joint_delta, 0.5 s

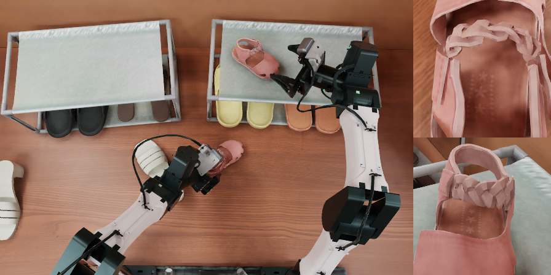R joints -8 124 113 -27 -58 -40, 562 -193 263, 54 78 -33, 84 -54 9, 92. L joints -33 97 46 1 11 14, 329 4 63, 43 -51 -74, -76 -64 0, 91. Camera 152 6 969, 28 0 -96, 1 -100 0

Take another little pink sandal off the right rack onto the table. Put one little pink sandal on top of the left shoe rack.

R535543474554541552501 L503600516561528537501
